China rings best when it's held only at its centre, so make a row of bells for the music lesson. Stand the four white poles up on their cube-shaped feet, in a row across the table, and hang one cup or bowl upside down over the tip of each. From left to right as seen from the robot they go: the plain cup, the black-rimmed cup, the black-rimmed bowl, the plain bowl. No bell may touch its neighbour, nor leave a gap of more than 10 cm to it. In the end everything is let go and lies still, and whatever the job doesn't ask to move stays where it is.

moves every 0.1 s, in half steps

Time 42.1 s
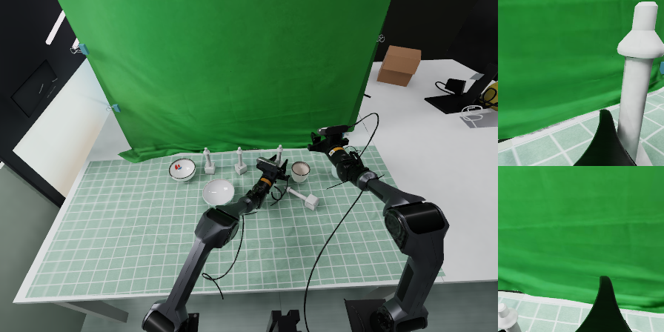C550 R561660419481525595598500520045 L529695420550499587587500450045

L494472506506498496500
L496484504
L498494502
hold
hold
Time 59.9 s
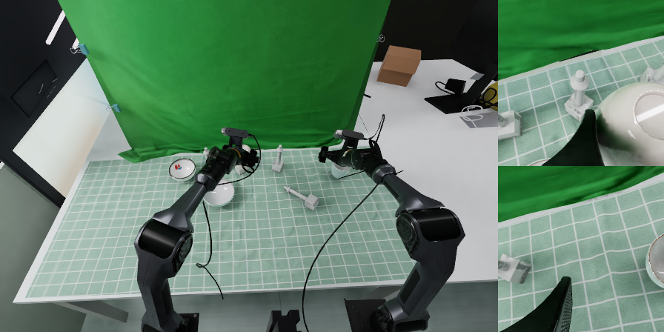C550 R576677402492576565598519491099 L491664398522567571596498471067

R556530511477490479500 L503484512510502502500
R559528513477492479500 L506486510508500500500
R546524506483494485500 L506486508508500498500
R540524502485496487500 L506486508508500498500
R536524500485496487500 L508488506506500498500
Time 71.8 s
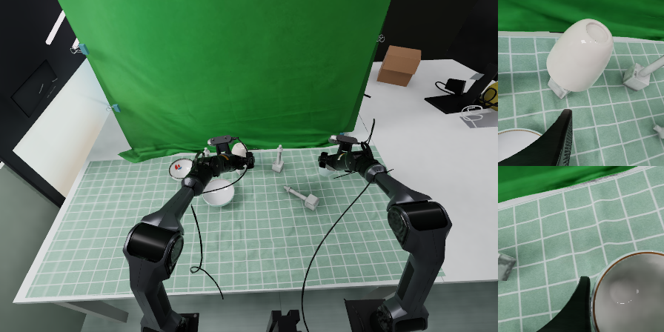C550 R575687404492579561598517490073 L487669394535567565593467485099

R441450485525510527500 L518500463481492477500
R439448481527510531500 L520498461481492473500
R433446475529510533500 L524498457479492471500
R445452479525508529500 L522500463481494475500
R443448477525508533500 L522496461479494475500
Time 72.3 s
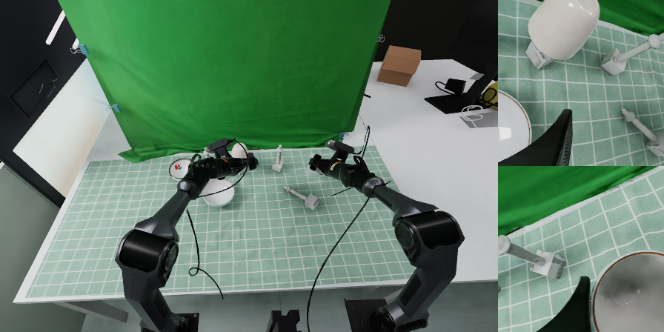C550 R562681397483567572591539486073 L491667386544567559585448495099

R439444469526504535500 L524496455477494471500
R453450476523504529500 L520498463481494477500
R449448472523504533500 L524496459479494475500
R444444465522504537500 L524492455477494471500
R457450474519504533500 L520496463481496477500
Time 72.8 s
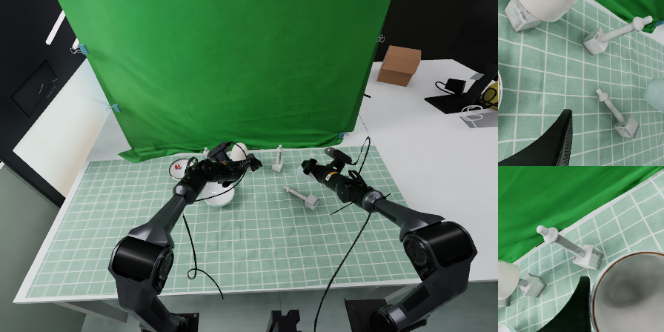C550 R553676390475556579582555487073 L495665379553566553576435505099

R453446468520500535500 L524492459479496475500
R448444460522498539500 L526490455475494471500
R459450468521498531500 L520494463479496477500
R456446462521496533500 L522492459479496475500
R454442454520496539500 L524490455475496471500
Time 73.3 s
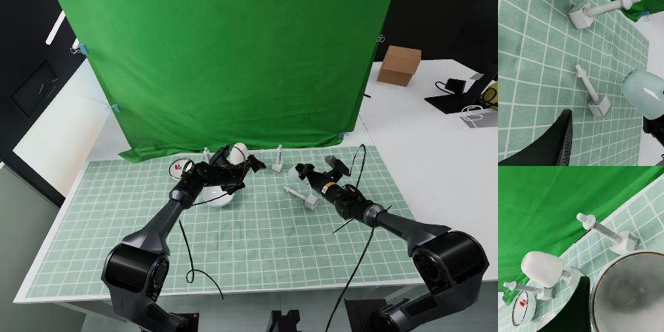C550 R544671381463541583567574493073 L500661370563562547562424517099

R465450466517498533500 L520494465481498477500
R464448460516496535500 L522488461479498475500
R462444450518494539500 L524484455475498471500
R461440436518494549500 L528480447472498465500
R459438432518492553500 L531476443470498463500
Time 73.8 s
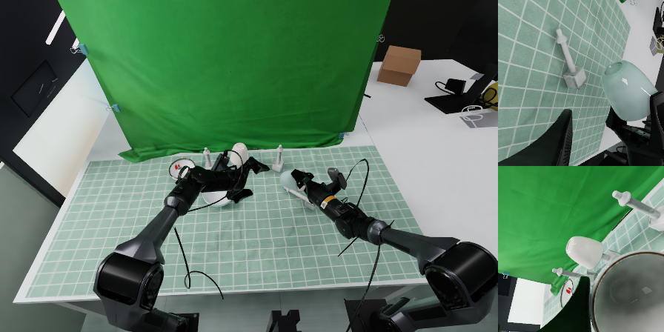C550 R536665370452525584547588500073 L504657362574554540546416529099

R474446457512494539500 L522484461477498475500
R480448461510494535500 L520486465479500477500
R484452459511494533500 L518486465479500477500
R482454455511494533500 L518486463479500477500
R487460469511496525500 L513490473485500483500
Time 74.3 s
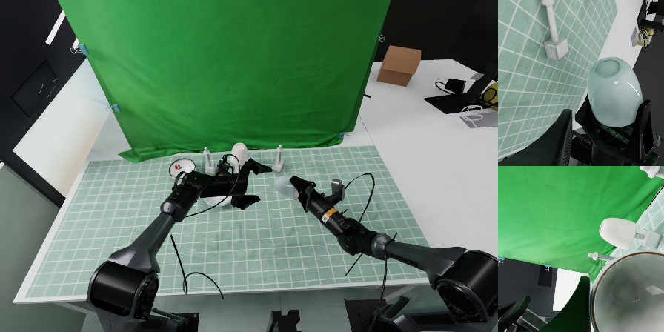C550 R531660360444512582528596505073 L508652355581546536531414540099

R491462478509496522500 L511492478487502487500
R495462480509496522500 L511496478487502487500
R495464478507496522500 L511496478487502487500
R493466480507496518500 L511496480488502489500
R493466482507496516500 L509496482488502489500
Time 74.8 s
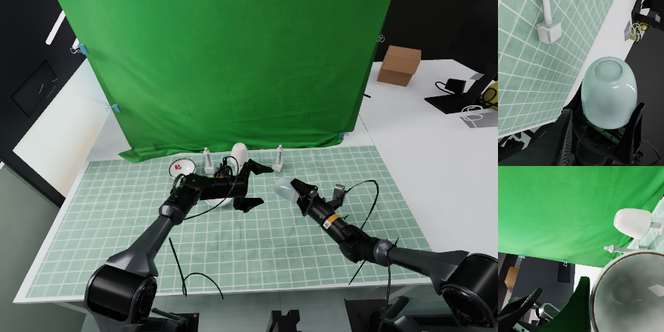C550 R531658356441505581517598506073 L509650353584542534525414545099

R495468484507498514500 L509496482488502491500
R495468484507498516500 L509498482488502491500
R497468484507498516500 L509498482490502492500
R498470490507500512500 L507502486492502494500
R500472496508500510500 L504504490494502496500
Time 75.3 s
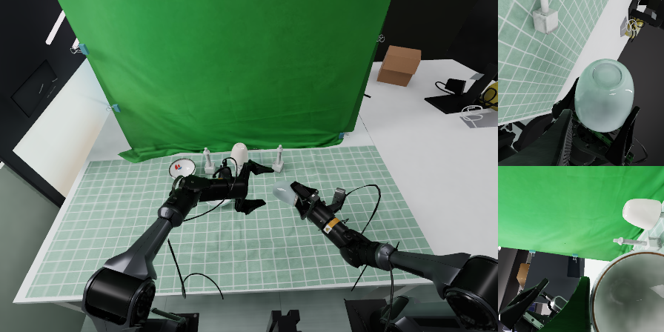C550 R529657353439502579512599507073 L510648351586539532520415548099

R502476500508502508500 L504504492
R502476500506502506500 L504506492
R502478502506502506500 L504506492
R502480502506500504500 L504506492
R500482502506500504500 L504504494
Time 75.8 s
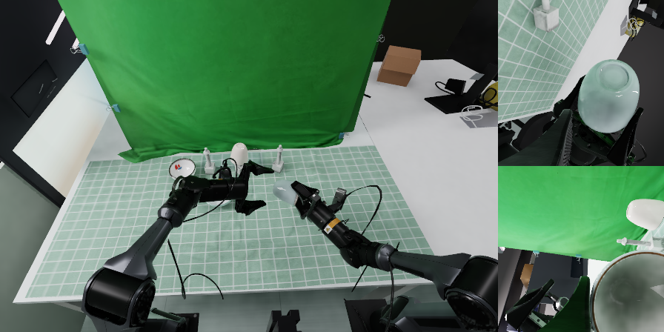C550 R529656352439500580510599508073 L510649350587539532520415549099

R500484500 L502502496
R500488502
R500492502
R498496502
R498496502
R500496502
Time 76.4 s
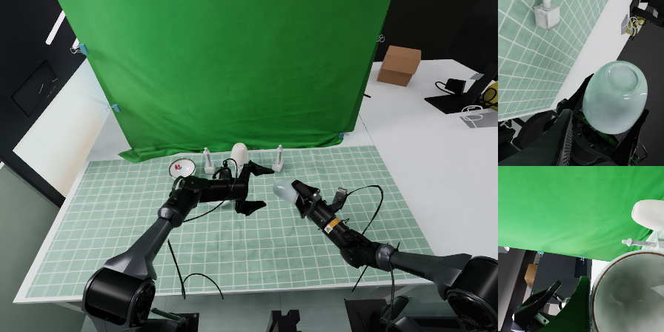C550 R529654352439497580508599510073 L510649350587539531520415549099

hold
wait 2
L516512507
L532520511500498500500
L541526518500498500495
L541526524502496500495
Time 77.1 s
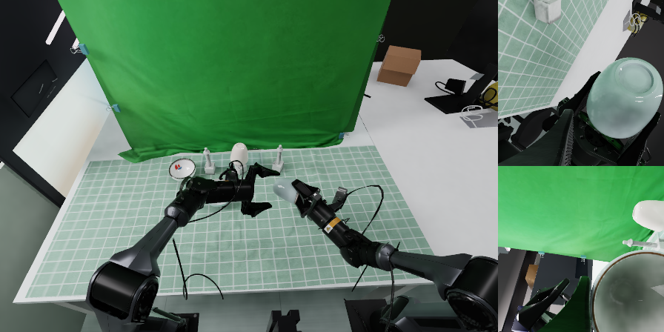C550 R530654353440497580508599510073 L515651350588538529520416551097

L535522524
L523510519
L519506517504498502495
L519502517506498502495
L519502517
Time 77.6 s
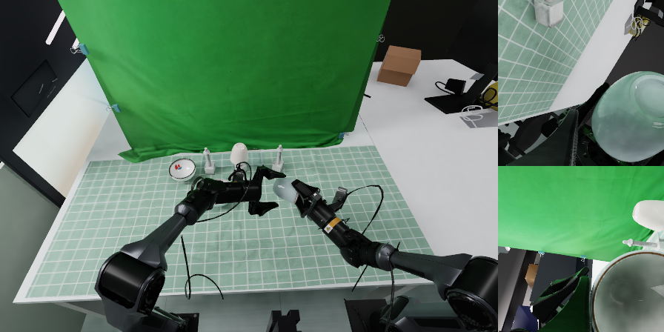C550 R529654353439497580508599510073 L520655352587539530519417552091

L519502517
L517502517
L517502517
L515500517
L511498515
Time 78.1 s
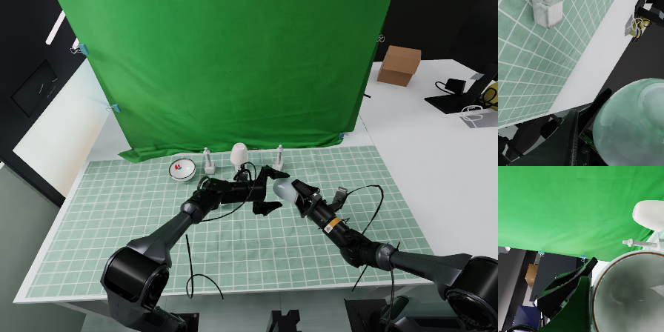C550 R529654353440497580508599510073 L523656353587539531519417552091

L507496512
L504496510506500500495
L504496510506500500495
L504496510506500500491
L504496510504500500491
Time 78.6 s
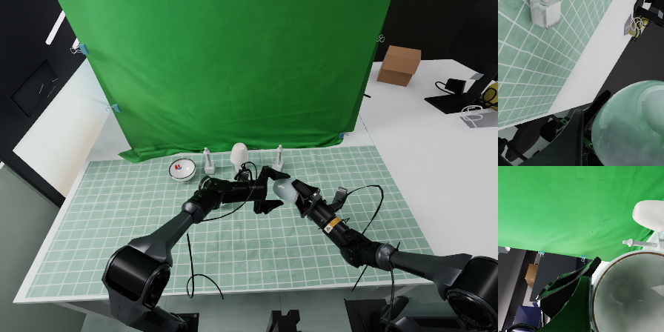C550 R529654353440497580508599510073 L523656353587539531519416551083

L502496508504500500491
L500498506502500500491
L500500504502500502491
L500500502500498500491
L500500502500498500491
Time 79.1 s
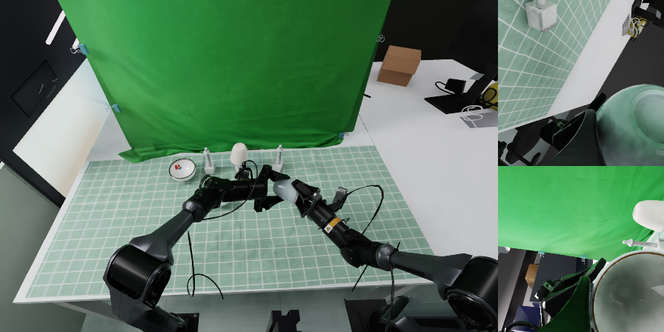C550 R530654353440497580508599510073 L524656354587538532519415550066

L500500500500500500491
L500500498500500500491
L500502498500500500495
L500500500500500500495
L500500498500500500495
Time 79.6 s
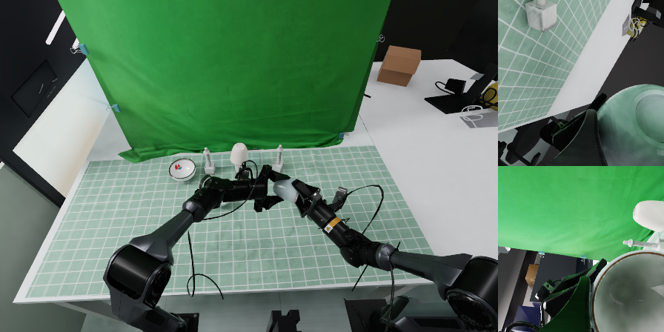C550 R530654353440497580508599510073 L524656354587538532519415550065

L500500498500500500506
hold
hold
R498502500500500500527
R498502500498500500527
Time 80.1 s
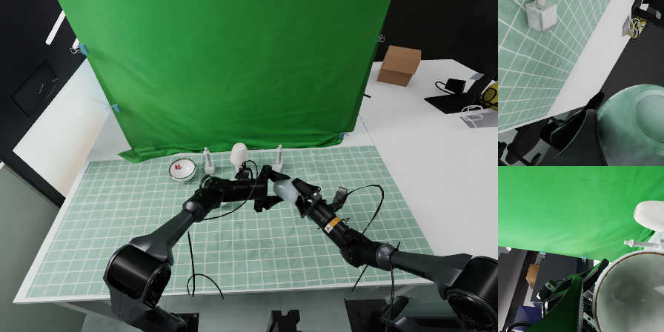C550 R530653353440496580508599510090 L524656355587538532519415550065

R515504477498500498517
R534510454
R540518460499504488500
R537522478499508480500
R526520511499510468494 L481506515509500512500
